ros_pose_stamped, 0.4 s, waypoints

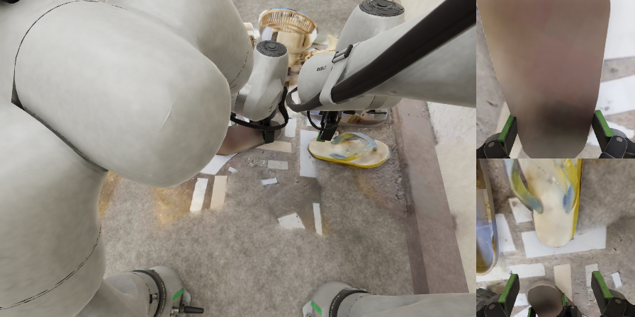R 473 -191 122, 0 0 -100, -99 14 0, 90. L 522 -21 8, 0 1 -100, 95 32 1, 91. Camera 72 -2 700, 44 7 -90, 8 -100 -4
right_pose: {position: {x: 0.4731, y: -0.1912, z: 0.1223}, orientation: {x: 0.654, y: -0.756, z: -0.002, w: 0.001}}
right_gripper: {position: 0.0898}
left_pose: {position: {x: 0.5220, y: -0.0213, z: 0.0075}, orientation: {x: -0.585, y: -0.811, z: -0.006, w: 0.002}}
left_gripper: {position: 0.0907}

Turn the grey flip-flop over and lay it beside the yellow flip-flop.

right_pose: {position: {x: 0.4706, y: -0.1916, z: 0.1213}, orientation: {x: 0.654, y: -0.756, z: -0.001, w: 0.001}}
right_gripper: {position: 0.0903}
left_pose: {position: {x: 0.5182, y: -0.0234, z: 0.0085}, orientation: {x: -0.585, y: -0.811, z: 0.003, w: 0.000}}
left_gripper: {position: 0.0908}
